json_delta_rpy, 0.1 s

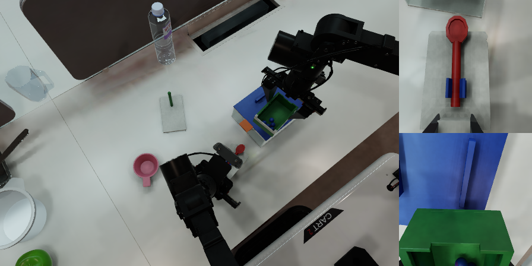R 344 -61 153, -4 16 -99, -98 -20 0, 66. L 304 156 92, 16 -62 -77, -97 -26 0, 24. Camera 206 291 772, 30 -21 -93, -57 -82 0

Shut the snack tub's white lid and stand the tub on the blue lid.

{"right": {"position": {"x": 11.6, "y": -15.5, "z": -10.0}, "rotation": {"roll": 0.0, "pitch": 0.1, "yaw": -2.2}, "grip": 0.59}, "left": {"position": {"x": 12.0, "y": -17.3, "z": 4.5}, "rotation": {"roll": 0.0, "pitch": -0.1, "yaw": -2.2}, "grip": 0.11}}
